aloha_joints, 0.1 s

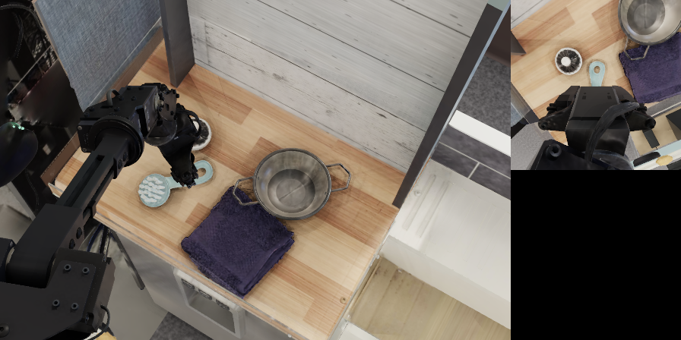R joints 22 4 29 -8 50 57, 283 105 75, 15 -5 -99, -49 -87 -3, 43. Camera 26 -166 849, 35 22 -91, 53 -85 0
[0.390, 0.076, 0.506, -0.140, 0.864, 0.998, 0.83]

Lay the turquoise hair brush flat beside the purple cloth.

[0.403, 0.112, 0.516, -0.153, 0.839, 1.040, 0.82]
